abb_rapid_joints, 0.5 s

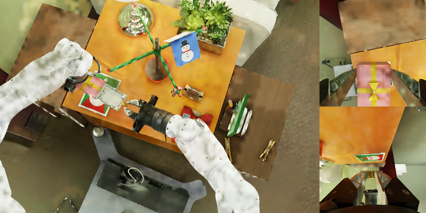R joints -27 -74 -26 -57 -116 15 -24, 437 163 104, 10 86 -50, -99 11 0, 23. L joints 31 -40 -12 -72 -159 -17 75, 461 365 108, 2 19 -98, 99 -12 0, 72. Camera 224 -60 1336, 20 9 -98, 39 -92 0
T_ROB_R: MoveAbsJ [-27.2,-73.6,-26.0,-57.3,-115.7,14.8,-24.2], vmax, fine, tool0;
T_ROB_R: g_MoveTo 22.8;
T_ROB_L: MoveAbsJ [31.0,-39.9,-12.1,-72.5,-158.6,-16.8,75.1], vmax, fine, tool0;
T_ROB_L: g_MoveTo 72.1;

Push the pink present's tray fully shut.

T_ROB_R: MoveAbsJ [-27.9,-79.4,-25.2,-52.5,-114.6,13.1,-24.1], vmax, fine, tool0;
T_ROB_R: g_MoveTo 22.0;
T_ROB_L: MoveAbsJ [31.1,-41.2,-11.6,-74.8,-158.2,-20.3,75.9], vmax, fine, tool0;
T_ROB_L: g_MoveTo 30.8;
